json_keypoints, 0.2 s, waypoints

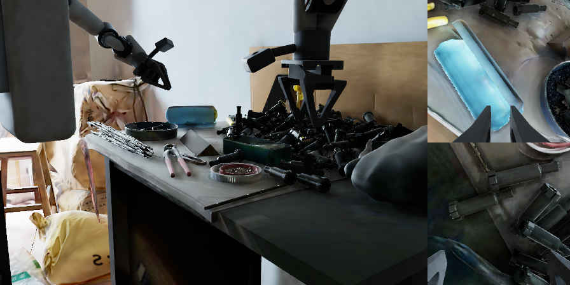R 338 -289 114, 1 0 -100, 42 91 1, 75. L 431 351 123, 26 -78 -57, -86 -46 23, 14. Camera -178 -750 210, 57 80 -20, 82 -58 0
{"right": {"points": [337.7, -289.7, 234.1, 318.3, -332.2, 113.8, 358.3, -246.1, 114.4]}, "left": {"points": [399.2, 444.2, 191.5, 416.3, 343.3, 126.5, 445.2, 358.9, 118.7]}}

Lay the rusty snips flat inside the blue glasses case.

{"right": {"points": [338.5, -295.0, 234.1, 319.2, -338.3, 113.9, 359.3, -251.2, 114.3]}, "left": {"points": [399.3, 443.5, 191.7, 415.5, 342.3, 127.0, 445.6, 358.3, 118.9]}}
